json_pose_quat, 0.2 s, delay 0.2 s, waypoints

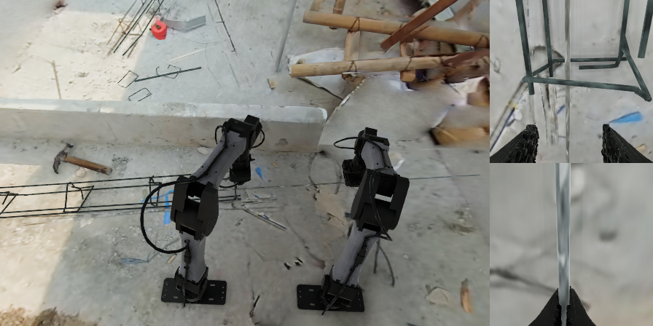R 386 -315 41, 1 -2 -100, -99 -11 -1, 4. L 345 86 132, 0 4 -100, 99 10 0, 44. Camera -132 36 968, 54 3 -84, 5 -100 -1
{"right": {"position": [0.386, -0.315, 0.041], "rotation": [0.003, 0.744, -0.668, 0.012], "gripper": 0.004}, "left": {"position": [0.345, 0.086, 0.132], "rotation": [0.014, -0.669, -0.743, -0.016], "gripper": 0.044}}

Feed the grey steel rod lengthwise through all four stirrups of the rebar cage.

{"right": {"position": [0.388, -0.262, 0.030], "rotation": [0.010, 0.743, -0.670, -0.009], "gripper": 0.000}, "left": {"rotation": [0.012, -0.672, -0.740, -0.017]}}
